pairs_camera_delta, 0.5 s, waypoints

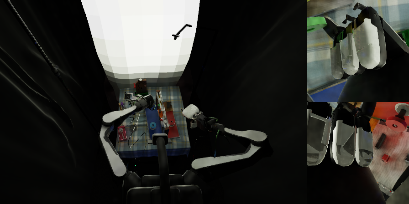R 243 126 1188, -32 61 73, 43 77 -46, 68, tips 39 122 72, 43 30 86, 26 79 3, 39 82 -12, 57 74 -22. L -169 69 1237, -56 80 23, -11 -35 93, 41, tips 22 -106 82, 23 -43 87, 19 -76 14, 35 -76 4, 52 -75 -7. Camera 1162, 1 -52 -85

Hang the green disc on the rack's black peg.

R: rotation rx=+0.0 ry=+0.0 rz=+0.0 grip=+5 thumb thumb_x=+0 thumb_y=-1 thumb_z=+0 index index_x=+0 index_y=+1 index_z=+0 little little_x=+0 little_y=+0 little_z=+0 | L: position x=-10 y=+3 z=+0 rotation rx=-1.1 ry=-0.9 rz=+0.7 grip=-17 thumb thumb_x=+0 thumb_y=+0 thumb_z=+0 index index_x=+0 index_y=+0 index_z=+0
